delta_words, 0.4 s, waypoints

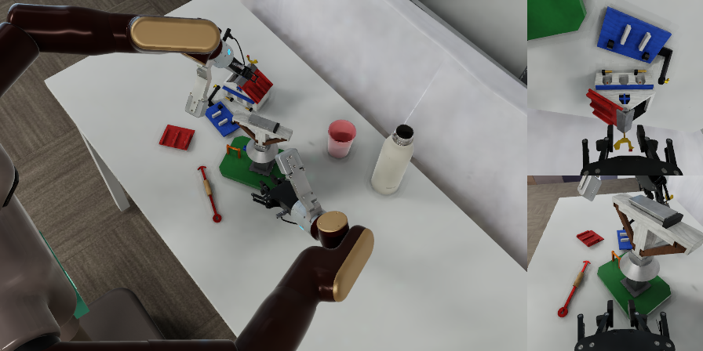R 14 1118 608, -49 48 73, 84 2 55, 22. L -56 1093 904, 28 87 41, -84 1 55, 34. Camera 1218, 0 87 49, 100 0 0

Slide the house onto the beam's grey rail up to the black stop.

R right 0 tipaway 0 open 1 L right 6 down 24 away 11 tipaway 0 open 1
